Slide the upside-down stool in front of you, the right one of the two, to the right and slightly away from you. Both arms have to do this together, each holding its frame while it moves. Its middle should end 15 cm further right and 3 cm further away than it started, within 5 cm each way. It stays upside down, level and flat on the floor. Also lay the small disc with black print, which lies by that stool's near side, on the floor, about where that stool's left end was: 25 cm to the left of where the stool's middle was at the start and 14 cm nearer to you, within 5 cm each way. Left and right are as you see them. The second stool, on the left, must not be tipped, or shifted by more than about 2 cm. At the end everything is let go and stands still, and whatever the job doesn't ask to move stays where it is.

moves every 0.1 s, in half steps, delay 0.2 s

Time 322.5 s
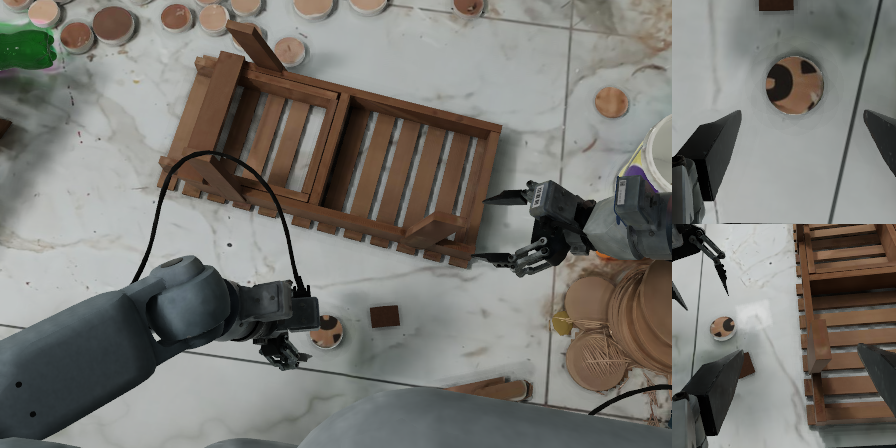C573 R549743319425564517526505596077e630675222 L493783292542591503508500400078e397673242

L513522504
L525544507
L527550503
L519546504
L513538504502502502495
L510530503502502502495
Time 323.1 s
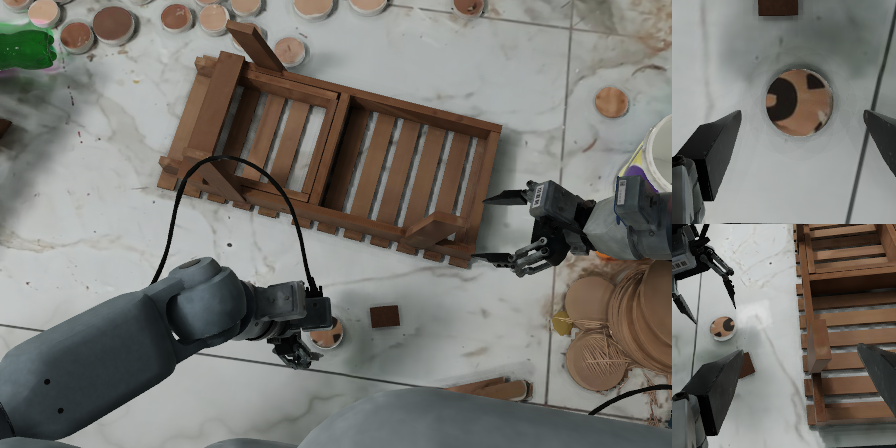C573 R549743319425564517526505596077e630675222 L497790293543590503509499400078e402678242

L508522501
L508518499
L504510499500500500460
L500504500500500500460
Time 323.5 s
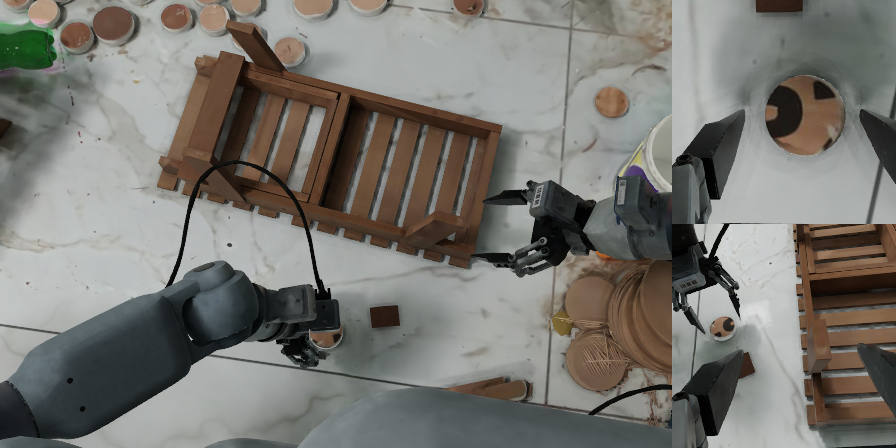C573 R549743319425564517526505596077e630675222 L500796293542591504508500400073e406682243

L500500500500500500460
L500500500500500500460
L500500500500500500460
L500500500500500500460
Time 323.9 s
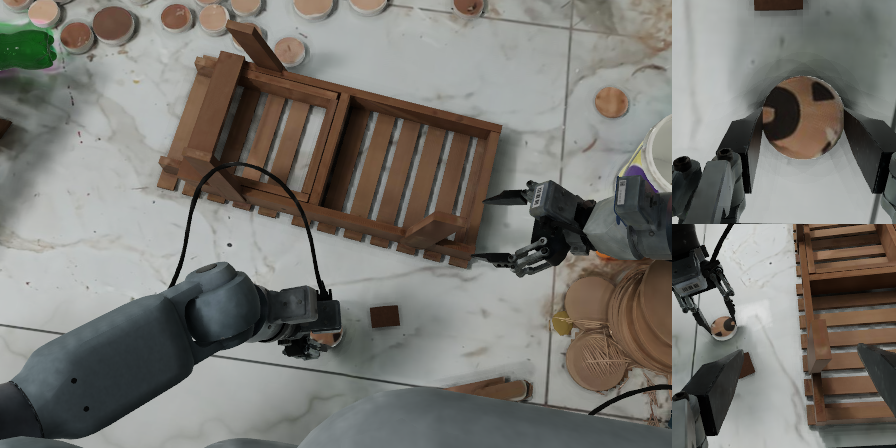C573 R549743319425564517526505596077e630675222 L500797293542591504508500400049e406682243

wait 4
L494480501
L488458500
L457442513502498500490
L432438521500494498490
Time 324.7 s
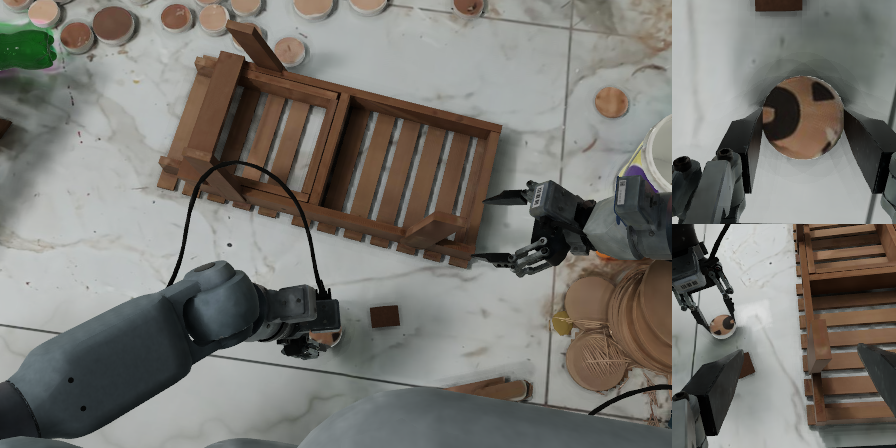C573 R549743319425564517526505596077e630675222 L499795294542591504508500400049e405680243

L406460540500488500490
L399484549502484500490
L407500542500482500490
L414504535500484502490
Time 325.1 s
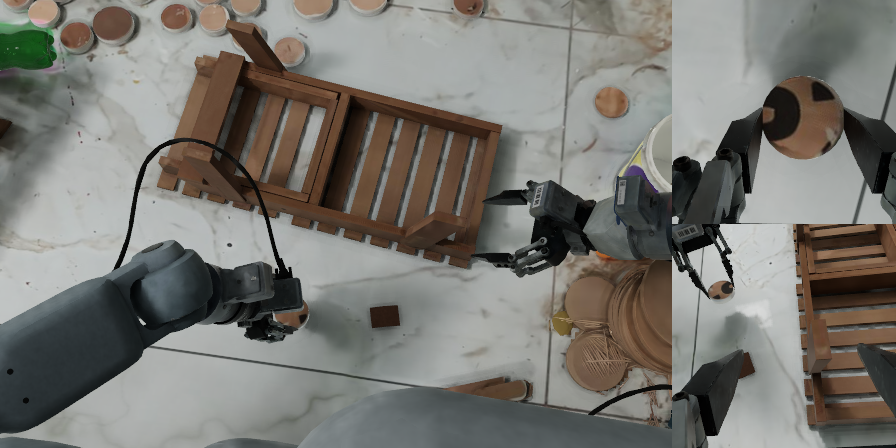C573 R549743319425564517526505596077e630675222 L485785300542590506514500401049e396671242

L452502518500492502490
L480502504
L499500496
L499500496
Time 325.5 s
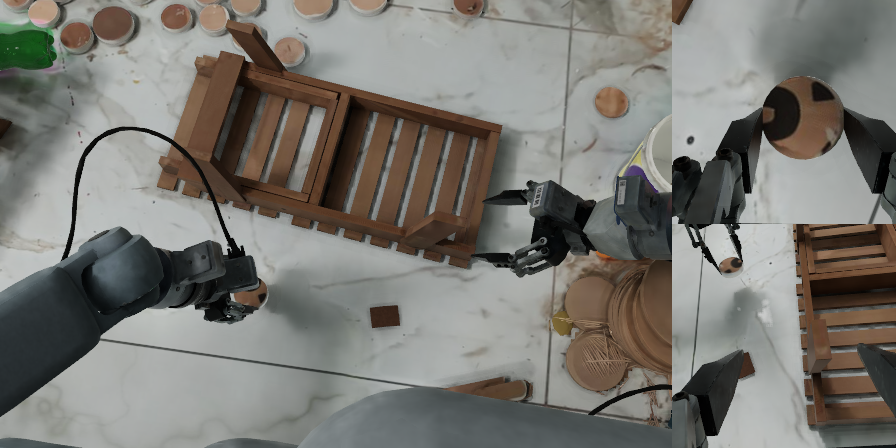C573 R549743319425564517526505596077e630675222 L472785306541591510523501403049e392666241

L499502496
L499502496
hold
hold
L501500496
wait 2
L462500517500492500490
L424500536500486500490
L382500555500480502490
L373500560500478502490
L365502561500476502490
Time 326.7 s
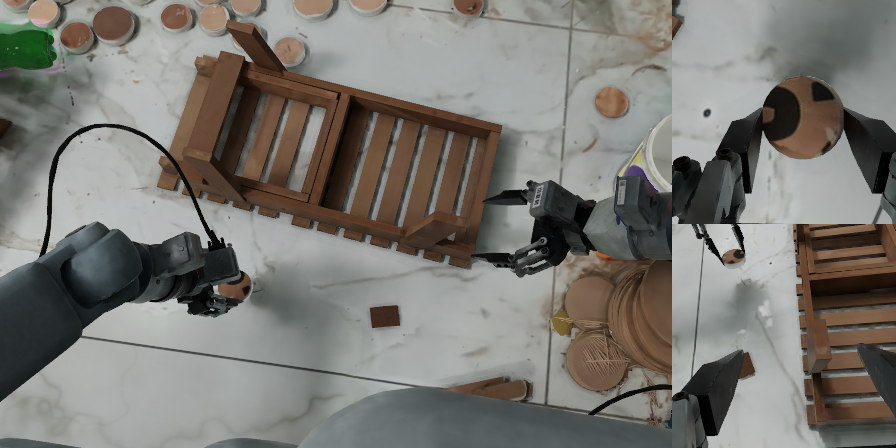C573 R549743319425564517526505596077e630675222 L463785310541590512529500404049e390664241

L366502559500476502490
L364502557500476502490
L364502559500476502490
L365500563502478502490
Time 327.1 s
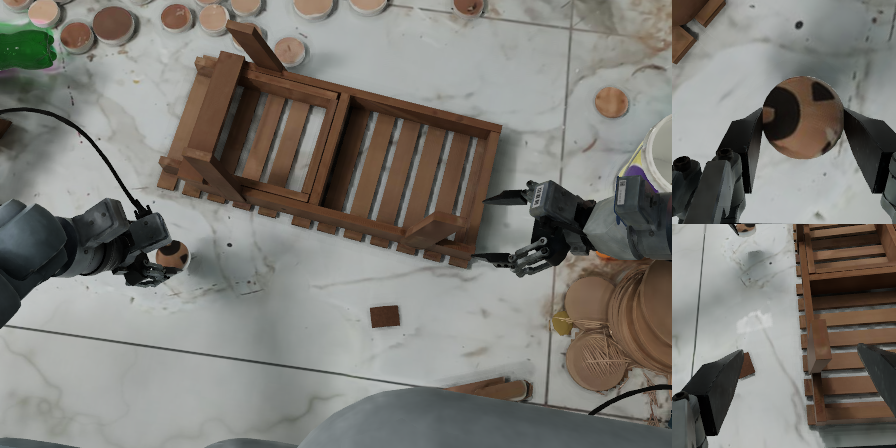C573 R549743319425564517526505596077e630675222 L439785321539590518544499410049e387659241

L365498563502480502490
L374512556500488502490
L388526554500494502490e536544544
L422544536e542550543
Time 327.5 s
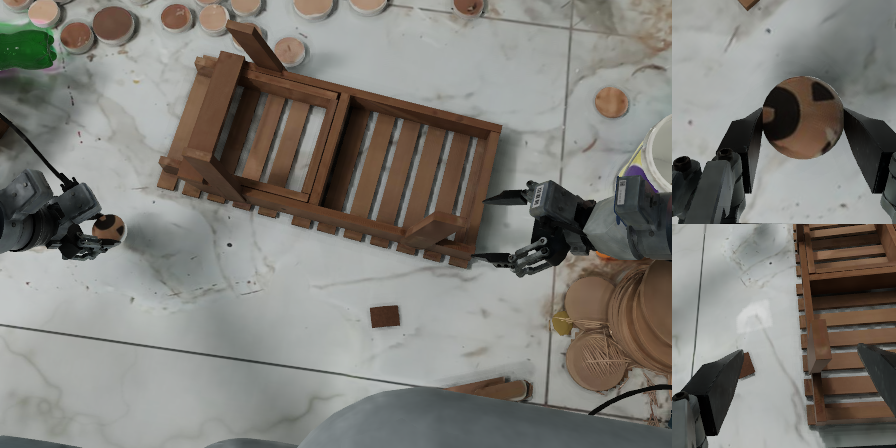C573 R549743319425564517526505596077e630675222 L414785332536590523555499416049e388660245

L449550525
L475544509
L486536504
L492518503
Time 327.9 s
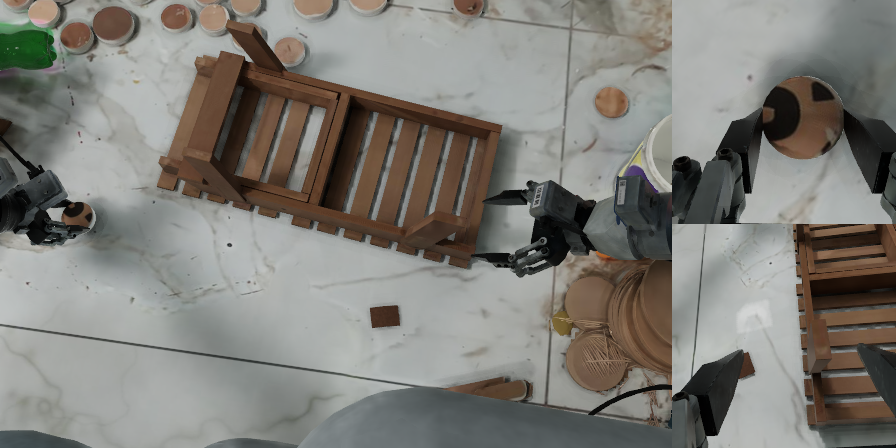C573 R549743319425564517526505596077e630675222 L401793338535590524556500417049e395668253

L498506502
hold
hold
hold
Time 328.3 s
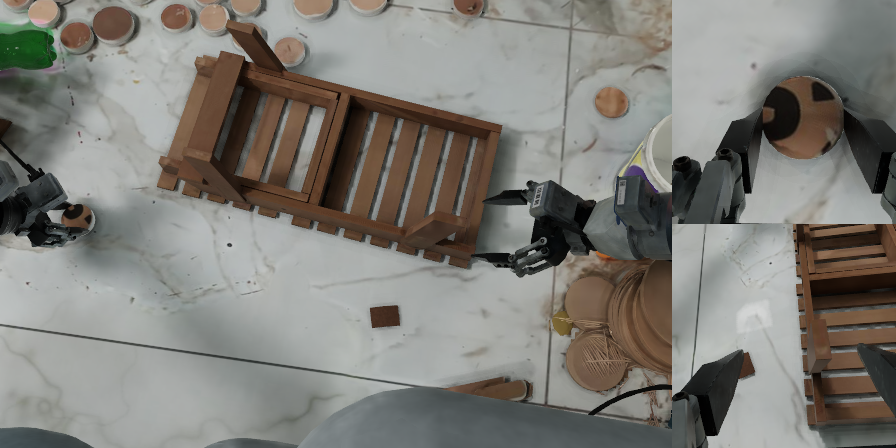C573 R549743319425564517526505596077e630675222 L400797339535591524557500418049e398671255

L500502500500500500520
L500502500500500500520
L500500500500500500518
L500498502500500500506
hold
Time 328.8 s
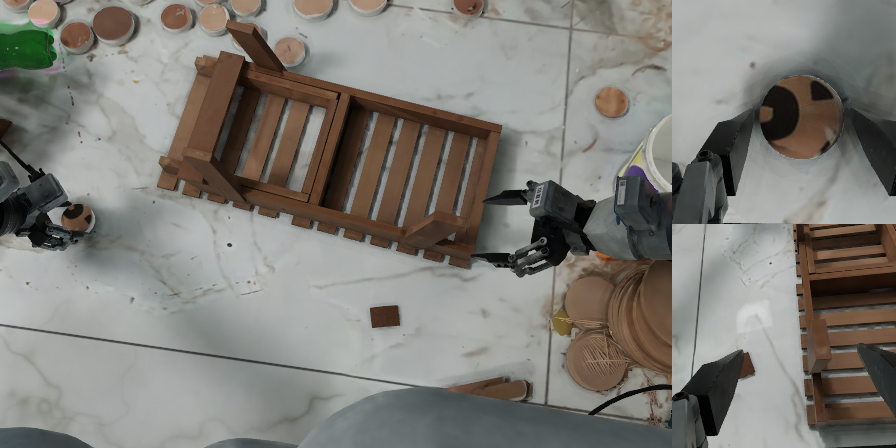C573 R549743319425564517526505596077e630675222 L400797339535591524557500418065e398671255

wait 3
L491472495502500500505
L482446488502500502505
L474422485500502502510
L484412484500502500508
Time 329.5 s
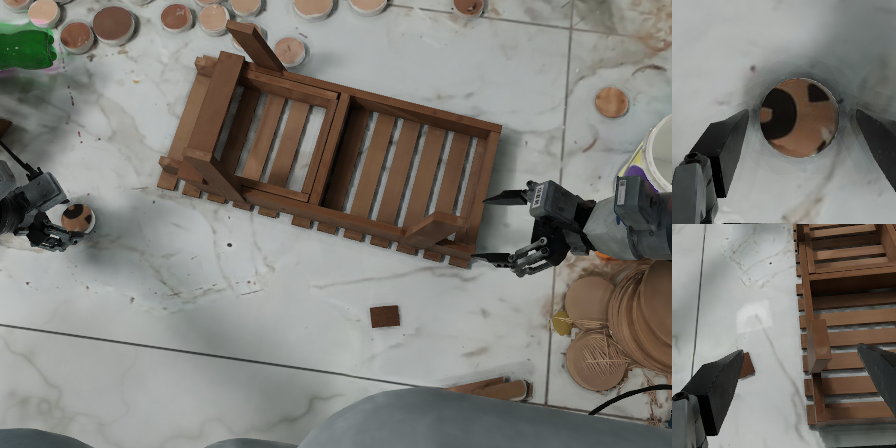C573 R549743319425564517526505596077e630675222 L398793338535591524557500418070e395668253

L486406486500502500511
L488406483500502500508
L497444490500502498505
L501484496
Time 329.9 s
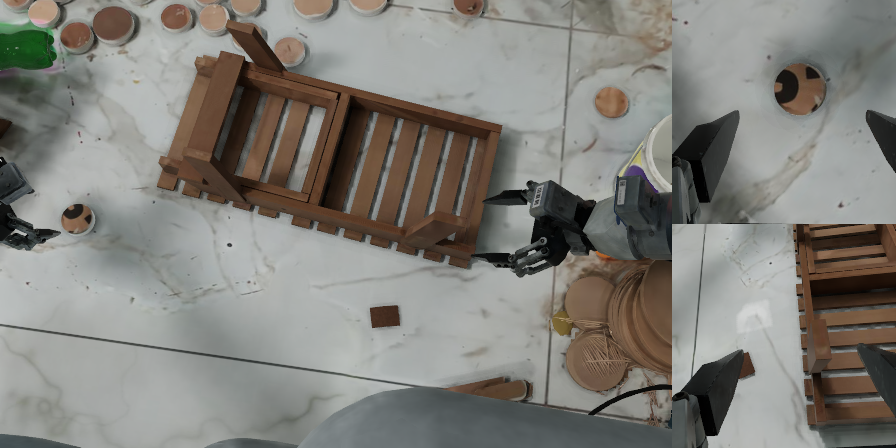C573 R549743319425564517526505596077e630675222 L394775336534591524558500418082e386655246

L505504495
hold
hold
hold
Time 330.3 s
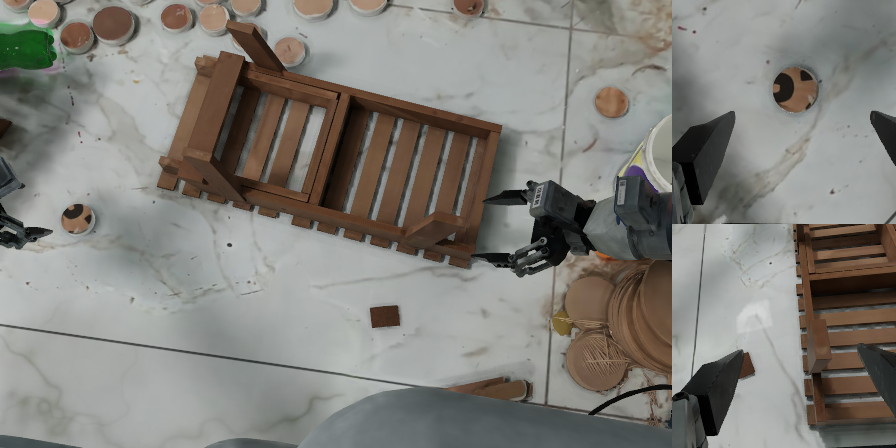C573 R549743319425564517526505596077e630675222 L393771335535591524557500418085e383650245

hold
hold
hold
hold
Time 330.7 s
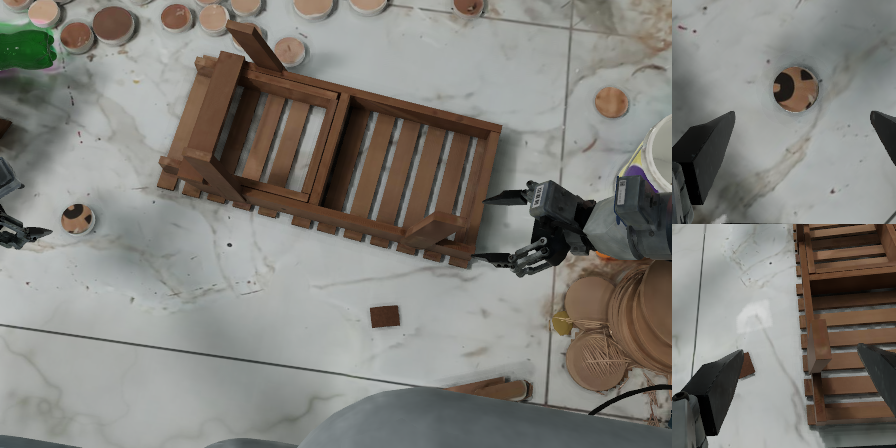C573 R549743319425564517526505596077e630675222 L393771335535591524557500418085e383650245

hold
hold
hold
hold
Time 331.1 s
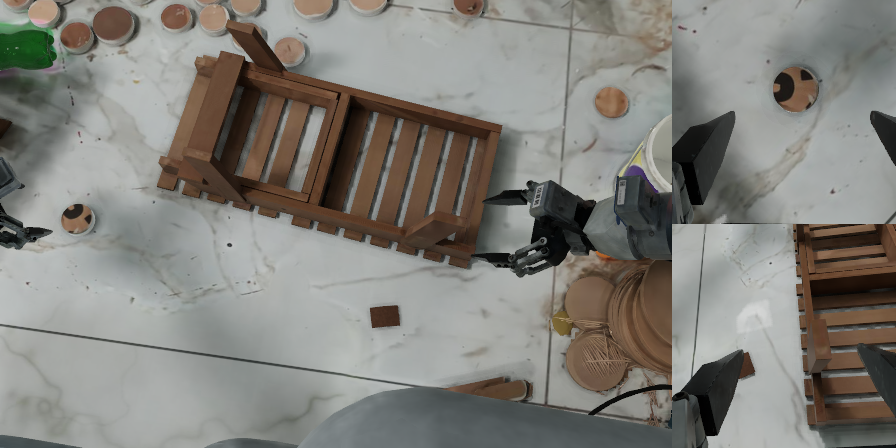C573 R549743319425564517526505596077e630675222 L393771335535591524557500418085e383650245

hold
hold
hold
hold
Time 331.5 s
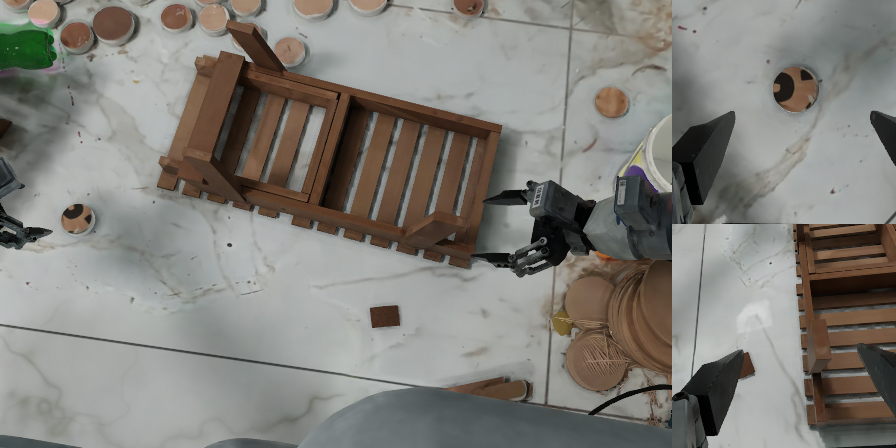C573 R549743319425564517526505596077e630675222 L393771335535591524557500418085e383650245

done
